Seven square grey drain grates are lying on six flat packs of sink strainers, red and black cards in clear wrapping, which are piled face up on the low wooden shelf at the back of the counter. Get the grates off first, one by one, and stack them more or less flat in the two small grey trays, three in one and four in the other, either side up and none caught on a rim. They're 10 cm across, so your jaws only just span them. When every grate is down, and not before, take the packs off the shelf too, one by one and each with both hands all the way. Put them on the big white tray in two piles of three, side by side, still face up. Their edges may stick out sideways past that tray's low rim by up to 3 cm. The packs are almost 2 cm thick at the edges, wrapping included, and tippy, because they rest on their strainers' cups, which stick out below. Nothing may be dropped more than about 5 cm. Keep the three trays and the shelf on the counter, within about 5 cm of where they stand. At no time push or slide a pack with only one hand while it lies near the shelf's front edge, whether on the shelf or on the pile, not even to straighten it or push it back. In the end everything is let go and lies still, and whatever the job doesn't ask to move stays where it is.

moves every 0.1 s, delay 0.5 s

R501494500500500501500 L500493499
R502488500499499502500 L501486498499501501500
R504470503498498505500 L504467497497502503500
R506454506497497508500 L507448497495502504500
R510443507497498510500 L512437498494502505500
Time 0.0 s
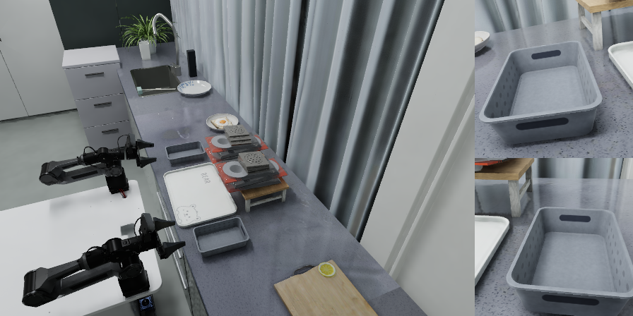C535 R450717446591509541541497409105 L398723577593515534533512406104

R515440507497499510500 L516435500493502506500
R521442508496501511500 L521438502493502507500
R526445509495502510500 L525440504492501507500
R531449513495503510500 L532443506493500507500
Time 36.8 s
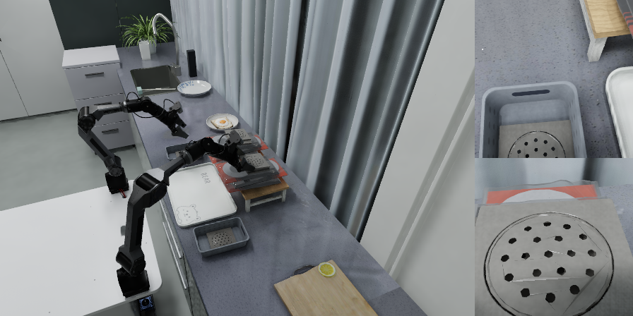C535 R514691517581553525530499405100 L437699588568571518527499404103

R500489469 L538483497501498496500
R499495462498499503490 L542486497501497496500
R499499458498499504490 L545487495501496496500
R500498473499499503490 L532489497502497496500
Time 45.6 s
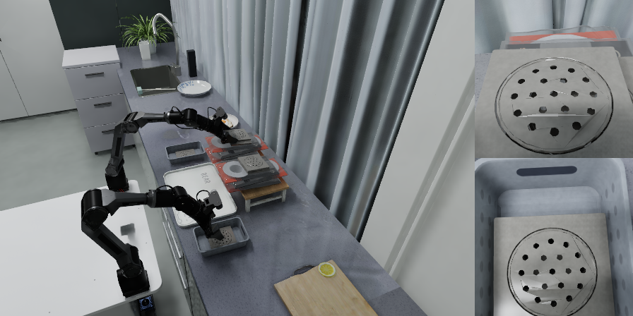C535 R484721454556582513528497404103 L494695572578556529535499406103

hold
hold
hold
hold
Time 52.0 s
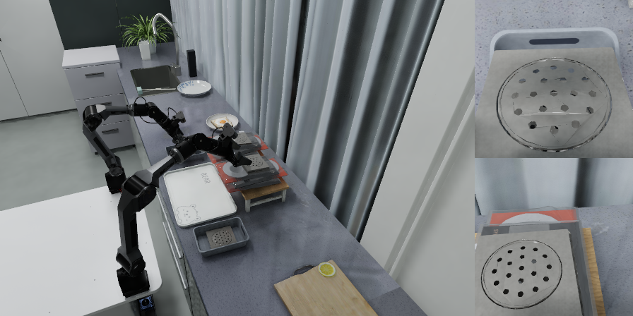C535 R509677509582548530534500406103 L431716594552584519534500406100

R501503502 L500502500
R502505504499500501500 L499504499
R504511509499499502500 L497510499
R506517514499499502500 L496515499
R508521517499498503500 L496516498
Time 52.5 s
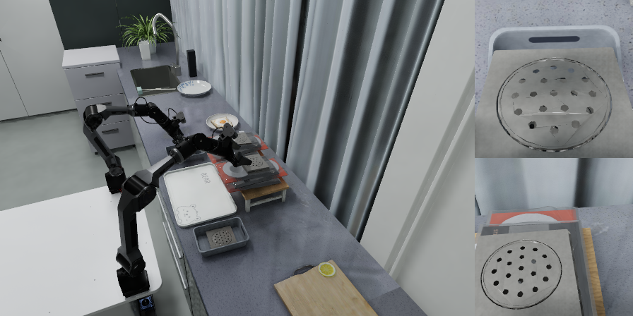C535 R509677508582548530534500406103 L431717594551584518535499406100

R507520518499498503500 L497513498
R505515517 L498508499
R503509513 L499504499
R501506512501498501500 L499501499
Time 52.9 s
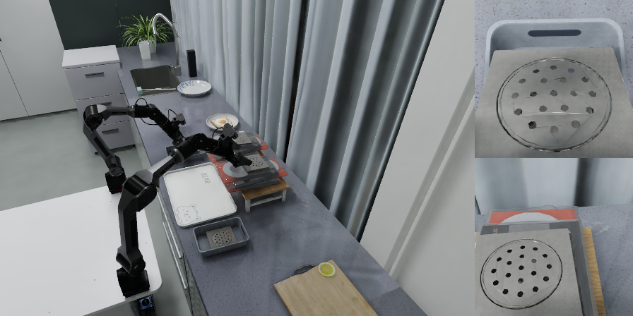C535 R510678509582549530534500406103 L430720593550585518535499406100

R501505512 L499500499
R501505512 L499500499
R500506512 L499500499
R500506512501498501500 L499500499
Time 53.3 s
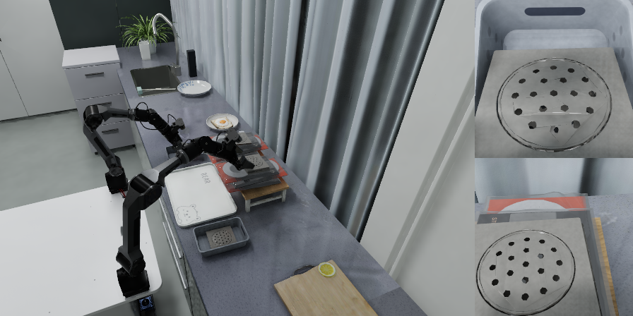C535 R512685512580552529535499406103 L429726593550585518536499407100

R499504511
R499502510 L500497500
R499500508 L500497500
R498499507 L500497500
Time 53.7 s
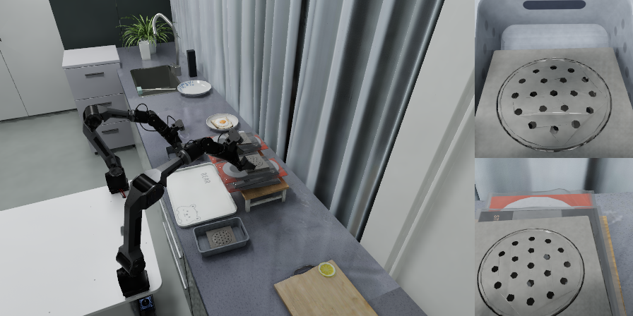C535 R513687514580553530535499406103 L428727593550585518536499407100

R498498507 L501496500
R498498507 L500496500
R497498507 L500497500
R497499505 L500498500
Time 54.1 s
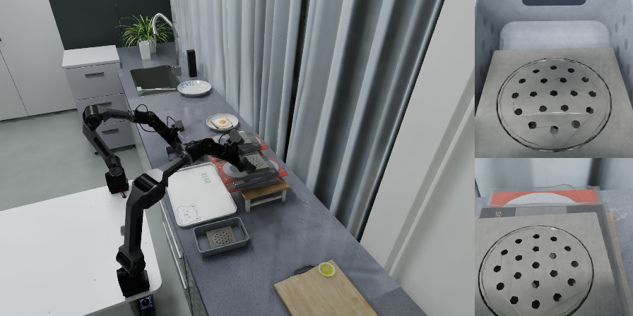C535 R514689516579553530536499407103 L428728592550585518536499407100

R498500503
hold
hold
hold
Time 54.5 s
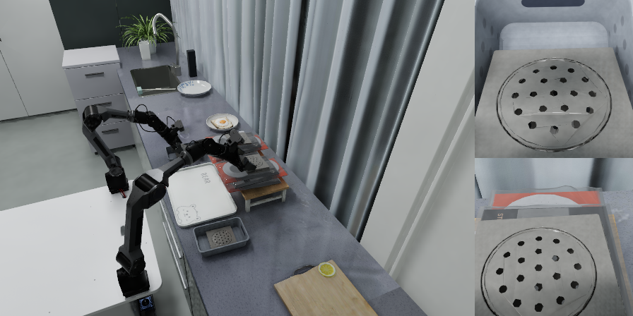C535 R514689516579553530536500407103 L428728592551584518535499406100

hold
R500501500 L500500500500501500514
R500503500 L500500500500501500505
R500507500
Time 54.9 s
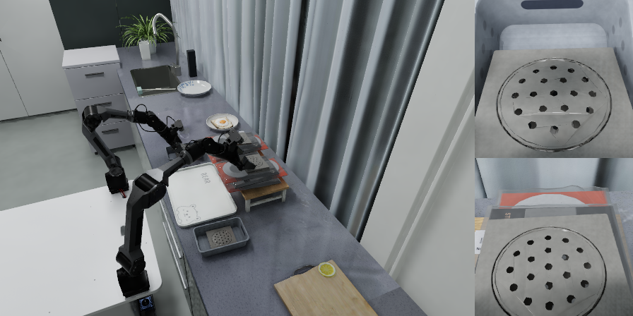C535 R513689517579553531537500407103 L428727592551584518535499406100

R500512500 L500500500
R500514499 L500495500
R500511498 L500490500
R500507497 L500488500
R500504497 L499488499
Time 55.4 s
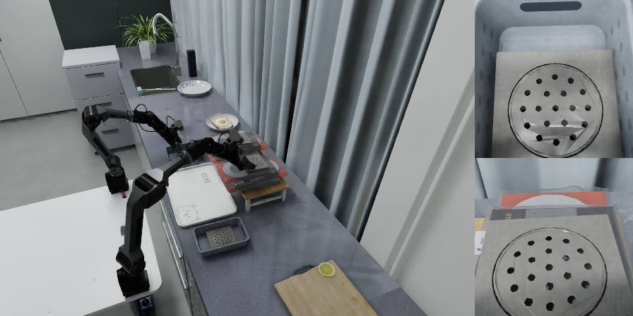C535 R513689518579553532537501407103 L428727592552584518534499406103

R500502497 L498490499
R500500497 L498490500
R499500497 L498491500
R499500497 L498491500
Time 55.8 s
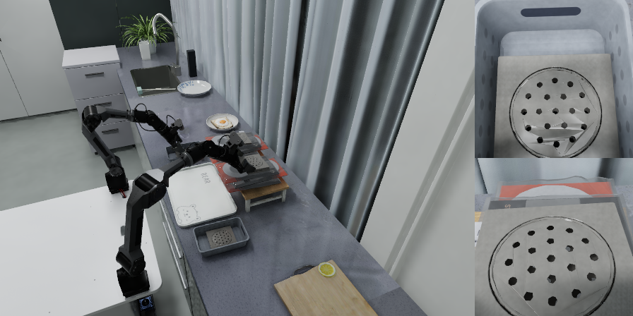C535 R513693518578553532537501407103 L429725592552583518534499406103

R500500497 L497493500
R499499497 L497496500
R499499498 L498498500
R499498498 L498499501
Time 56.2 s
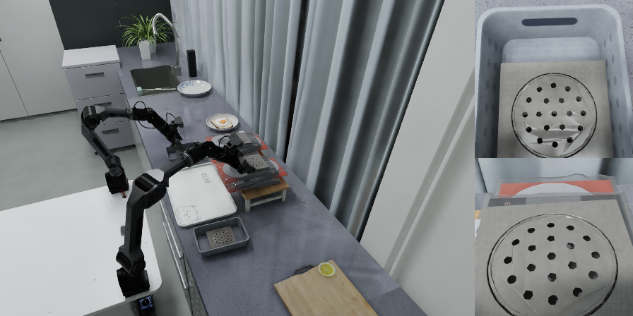C535 R513694518578553532537501407103 L429722592553583518534499406103

L498500501
L498500501
hold
hold
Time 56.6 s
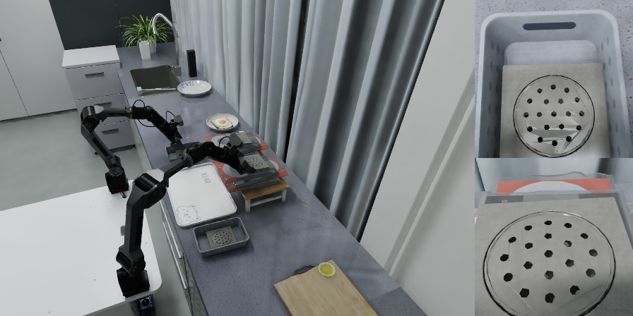C535 R513694518579553531537500407103 L429720592553583518533499406103

hold
hold
hold
R500501500500500500483 L503494498500500498500
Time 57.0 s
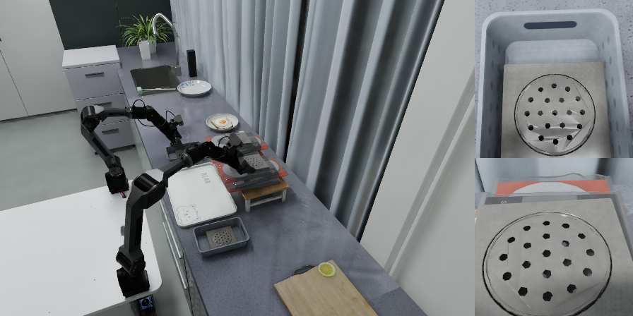C535 R513694517579553531537500407103 L428720592552583518534499406103

R500501500500500500483 L507488497501501496500
R500500500500500500487 L512476493502502493500
R501500500500500500487 L516466489504504490500
R500500500500500500487 L517463487504504489500
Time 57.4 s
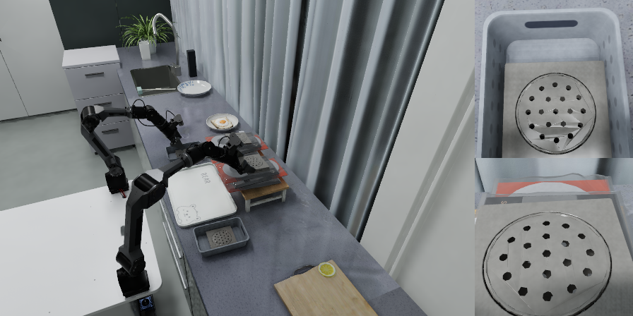C535 R513693517579553531537500407103 L428720592552584518534499406103

L516461486504504489500
R500499500 L515460485504504488500
R500498500 L515457484504504487500
L510469488503503490500
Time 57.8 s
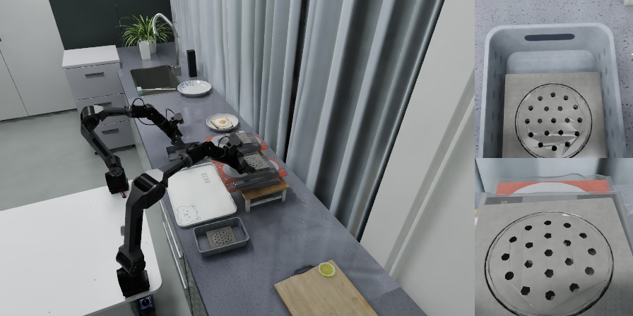C535 R513693517579553532537500407100 L431716592555581519533499406103

R499494499 L512468489503503490500
R498489499 L515464488503503489500
R498487498 L517459486503504488500
R498484490499500501490 L526463488503502490500
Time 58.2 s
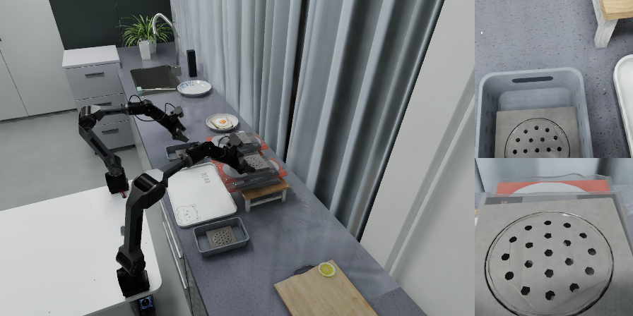C535 R513693517579553532537500407100 L436704588565574519529499404103

R498483483 L534469491503500492500
R500483478499500501490 L537477493502498495500
R501485468499500501490 L540484494502497496500
R500492460499500503490 L542487493502497497500
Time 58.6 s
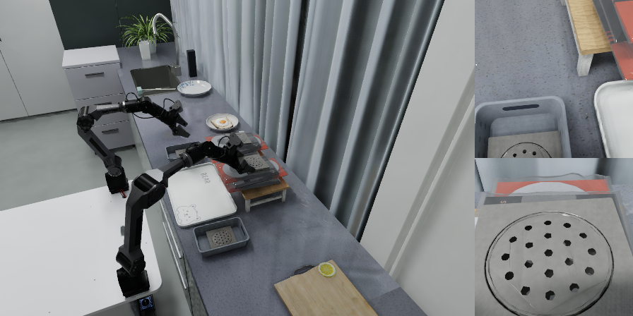C535 R513693517579553531537500407100 L440694584572567519526499404103

R500497456498500503490 L544487493502497496500
R500498470 L531489495502498497500
R498498471500499502490 L530488493503498495500
R496498468 L533486490503497494500
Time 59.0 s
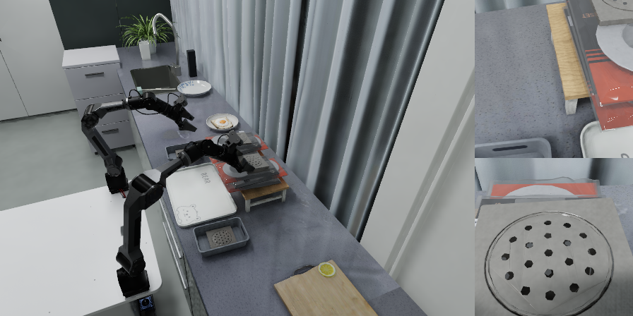C535 R512689513578555531537499407100 L450685581576562521527499404103

R495499461500499502490 L539484487504496493500
R498498473 L528486491503497494500
R496502475 L526486490504497494500
R492507473501499502490 L527483488504497492500
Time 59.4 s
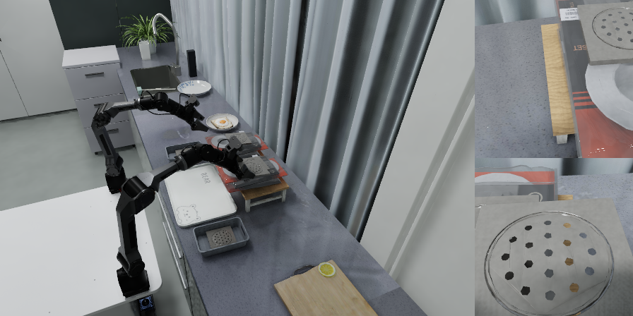C535 R512688499576558529537498407100 L463685580575562524531499405103

R491510468501500503490 L531481485504497491500
R489516470501501504490 L523482488504498492500
R487523474501502504490 L514482492504498493500
R486528477501502505490 L508481495504499494500
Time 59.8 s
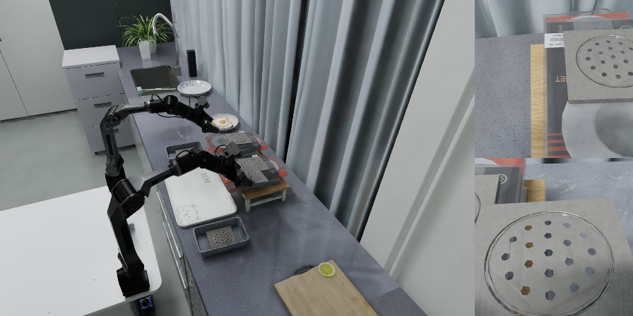C535 R509687487575560528537497407100 L474685576575560528535499406103

R486532479501503506490 L502479498504500494500
R486533480501503506490 L498478500504500494500
R485534481501503507490 L496478501504500495500
R492525489501502505490 L496478501504501495500
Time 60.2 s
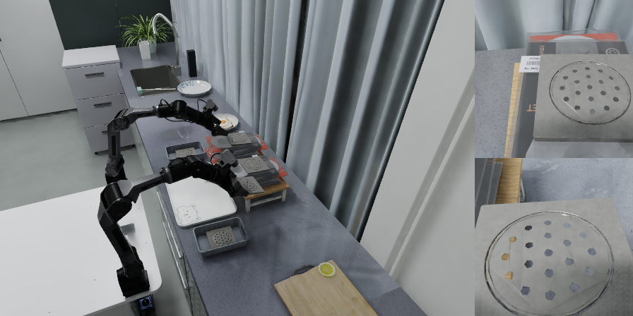C535 R504690475573563526536496407100 L484686572576557531538498408103

R491526490501502505490 L496479501504501495500
R490527490501503505490 L496479501504501495500
R489530488501503506490 L496480500504501495500
R491528489501503506490 L497484500502501496500
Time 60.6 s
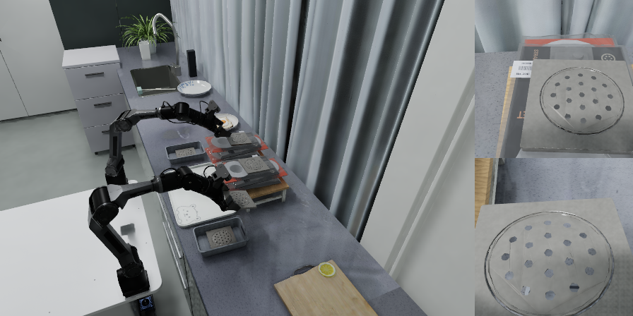C535 R497699466571567522533496406100 L487686570577556532540498408103

R497521494501502505490 L499490500
R498518497502502504490 L501496500
R498517498502502504490 L501499500
R498518498502502504490
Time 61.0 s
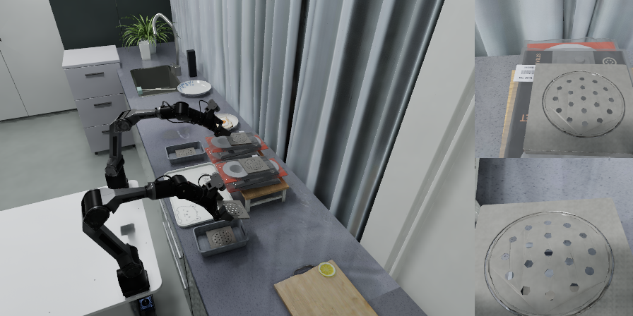C535 R492705461569570520532496405100 L486684571577554533540499408103

R499517498502502505490
R500516499502502505490
R500516500502502505490
R500516500502501505490
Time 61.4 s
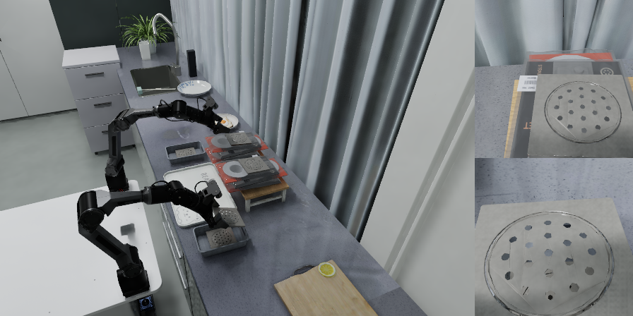C535 R488710457567572518530496405100 L486681571579552533539499408103

R501515500502501504490
R502513501502501504490
R503512502502501504490
R504512503502501504490
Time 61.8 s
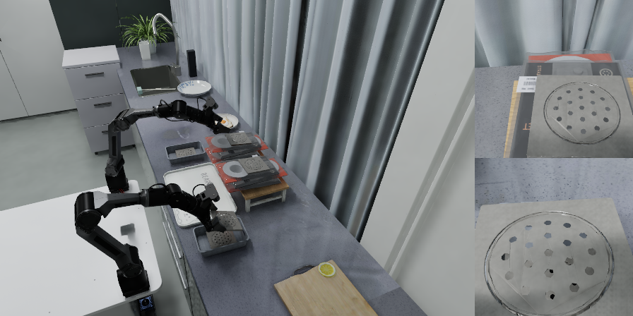C535 R486712455567573517529496404100 L486681571579551533539499408103

R504512503502501504490
R504511504502501504490
R504510504502501504490
R504510504502502504490
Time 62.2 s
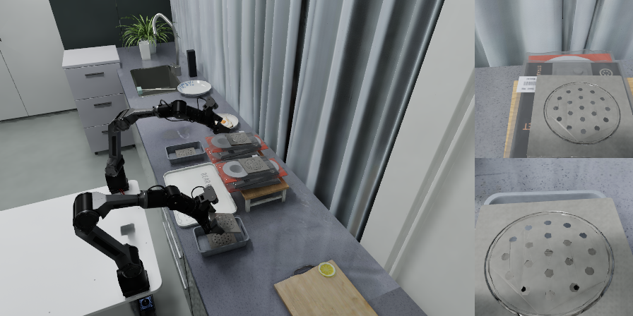C535 R485713454566573517529496404100 L486681571579551533539499408103

R504510504502502504490
R504510503501501503490
R503508503
R502504502
R501502501
hold
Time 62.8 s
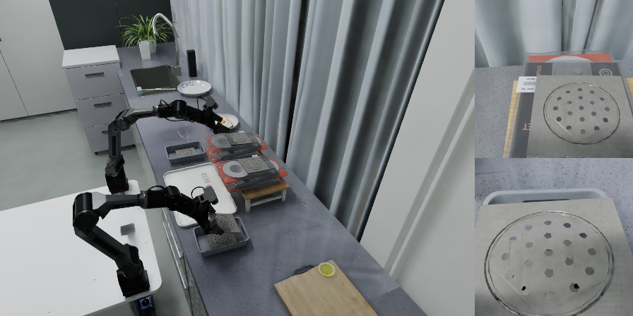C535 R485714454566573517529497404100 L486681571579551533539499408103

hold
hold
hold
R500502500 L502503499
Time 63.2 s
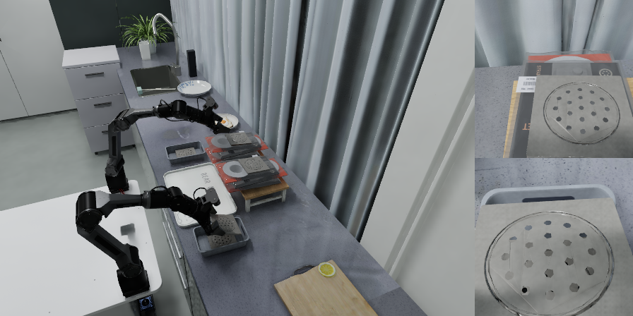C535 R485716455564575517528498404100 L486681571579551533539499408103

R499504500 L504505499
R497511499 L509512497500501502500
R495518499 L514519496500502503500
R495520499 L516522495499502503500
R495518499 L515521495499502503500
R496515499 L512517496
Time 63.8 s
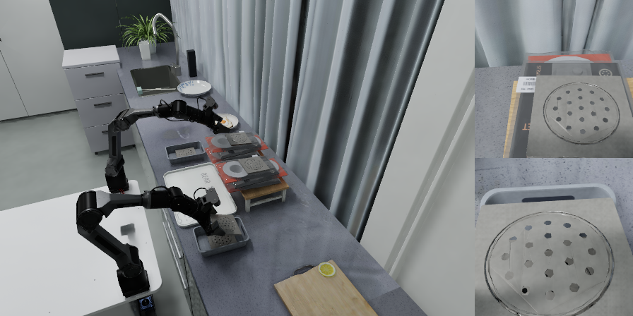C535 R486716455564575517528498404100 L486681571579551533539499408103

R497511499 L508511497
R498509499 L507508498500501501500
R498508499 L506507498
R497508499 L506507498
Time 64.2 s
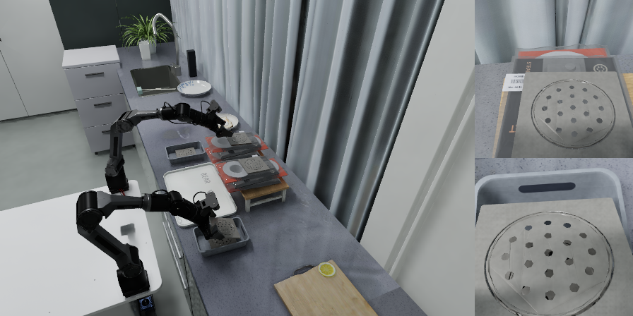C535 R485721454564575517527499404100 L490686569579553531537499407103

R497508499 L505508498499501501500
R498508499 L505507499
R498506499 L503505499
R498505500 L502503499
